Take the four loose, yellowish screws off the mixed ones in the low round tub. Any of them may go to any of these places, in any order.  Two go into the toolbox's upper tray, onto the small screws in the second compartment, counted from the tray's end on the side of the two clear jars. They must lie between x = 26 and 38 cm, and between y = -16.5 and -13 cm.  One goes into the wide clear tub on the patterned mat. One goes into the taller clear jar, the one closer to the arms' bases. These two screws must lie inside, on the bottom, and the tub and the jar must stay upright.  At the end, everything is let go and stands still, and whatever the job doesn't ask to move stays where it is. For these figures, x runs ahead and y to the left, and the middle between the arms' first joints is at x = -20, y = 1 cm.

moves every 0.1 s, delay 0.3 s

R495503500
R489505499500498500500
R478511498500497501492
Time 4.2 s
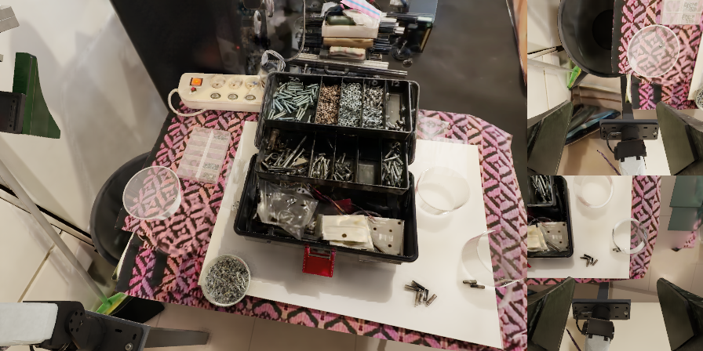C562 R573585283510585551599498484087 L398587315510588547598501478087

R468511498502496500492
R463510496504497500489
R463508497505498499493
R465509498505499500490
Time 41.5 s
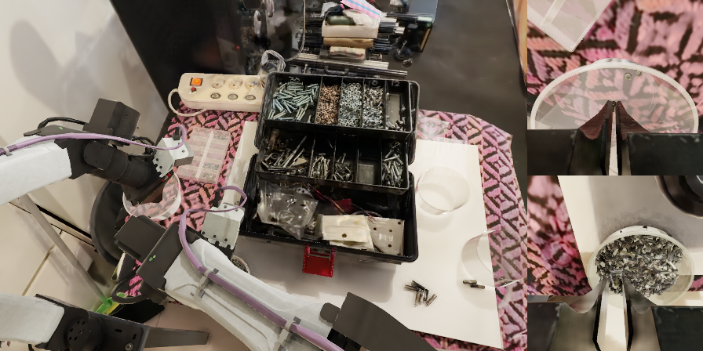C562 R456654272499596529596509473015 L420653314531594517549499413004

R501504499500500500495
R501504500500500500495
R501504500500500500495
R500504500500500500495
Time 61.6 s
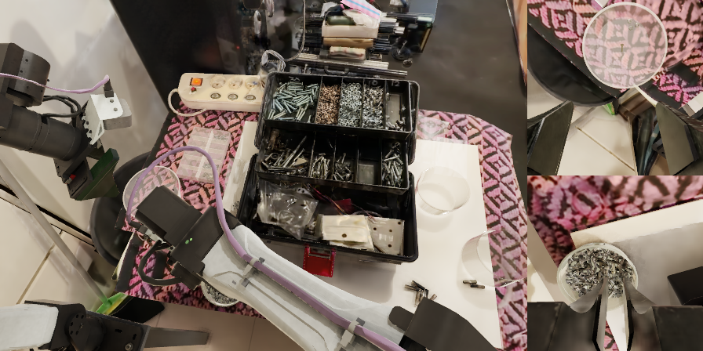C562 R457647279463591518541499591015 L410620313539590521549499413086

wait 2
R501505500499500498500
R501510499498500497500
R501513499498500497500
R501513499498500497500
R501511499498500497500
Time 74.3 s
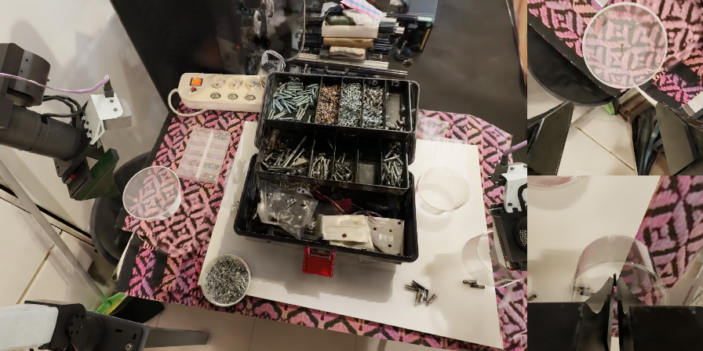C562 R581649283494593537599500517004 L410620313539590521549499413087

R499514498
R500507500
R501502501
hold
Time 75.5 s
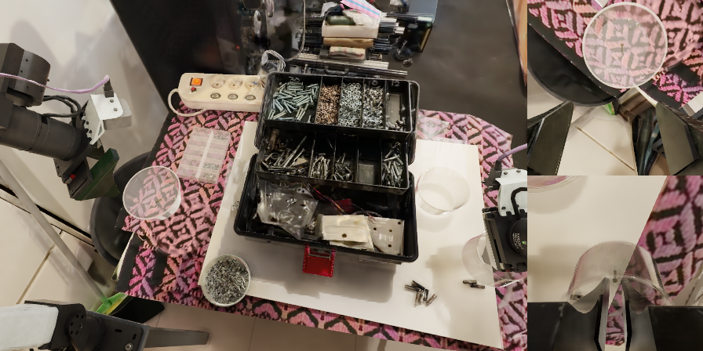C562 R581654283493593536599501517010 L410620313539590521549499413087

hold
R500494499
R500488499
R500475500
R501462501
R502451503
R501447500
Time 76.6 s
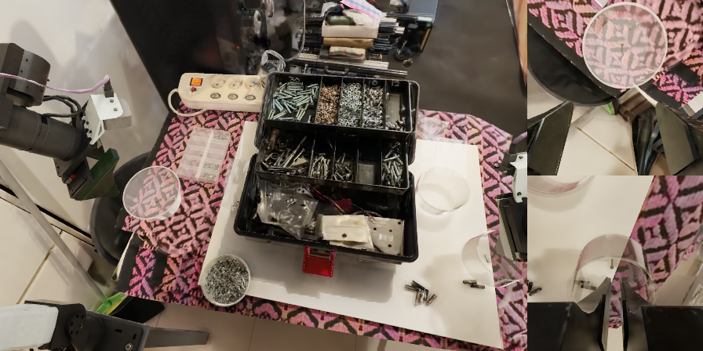C562 R582641285493593536599501517016 L410620313539590521549499413087

R494463482509499502540
R494474490507498501527
R494485497504497501516
R495488499503498501505
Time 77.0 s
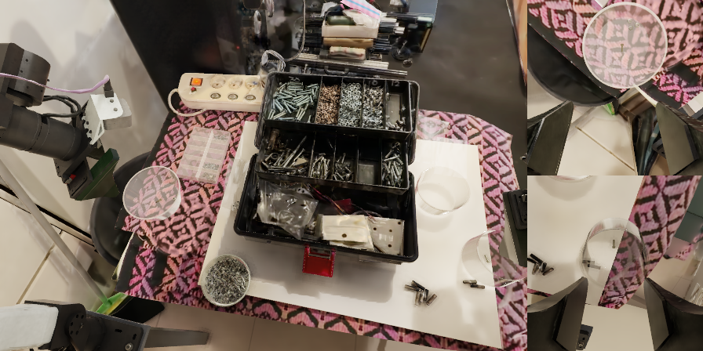C562 R582629280493590542599500515071 L410620313539590521549499413087

R497488499
R497488499
R499488500
R500489501
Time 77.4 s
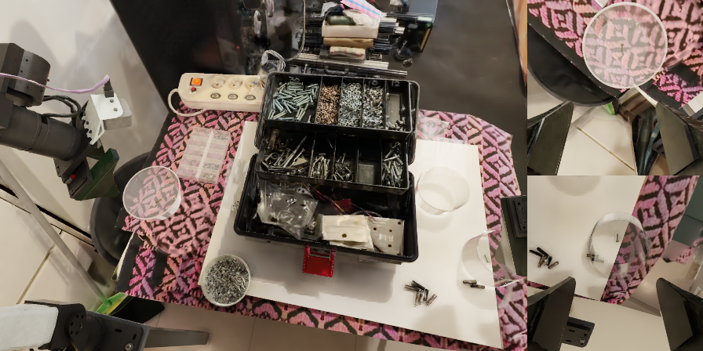C562 R581628279491590543599502517086 L410620313539590521549499413087

R501493501
R501497501
R500500500
hold
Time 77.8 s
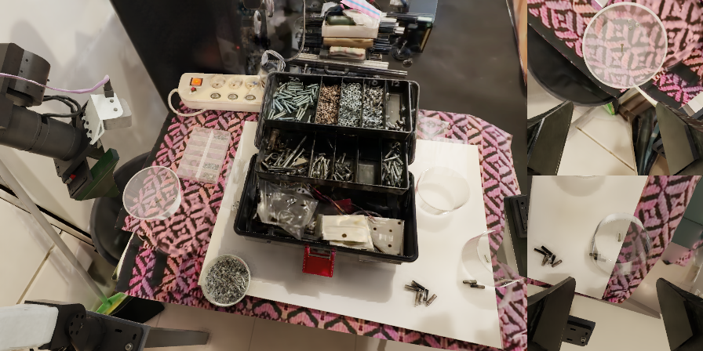C562 R581625279491589545598501517086 L410620313539590521549499413087

hold
hold
hold
hold
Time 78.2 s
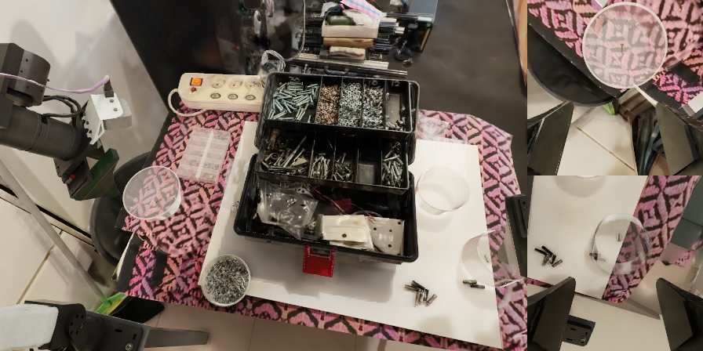C562 R580625279491589545598501517086 L410620313539590521549499413087

hold
hold
hold
hold
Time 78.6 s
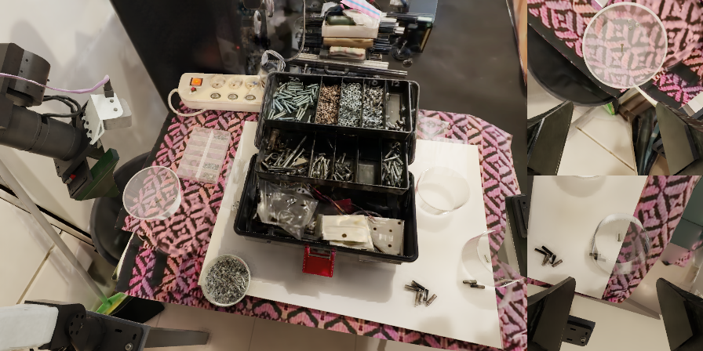C562 R580625279491589545598501517086 L410620313539590521549499413087

hold
hold
hold
hold
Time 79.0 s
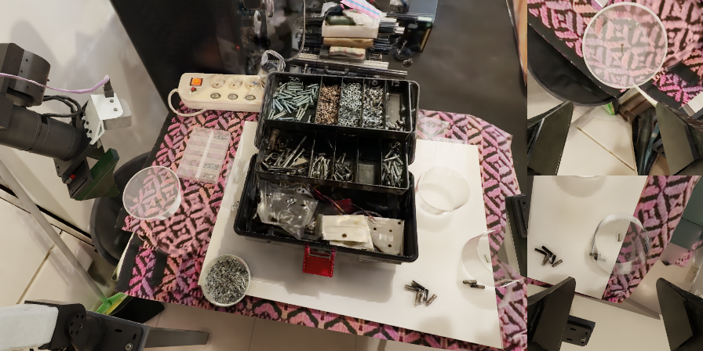C562 R580625279491589545598501517086 L410620313539590521549499413087

done
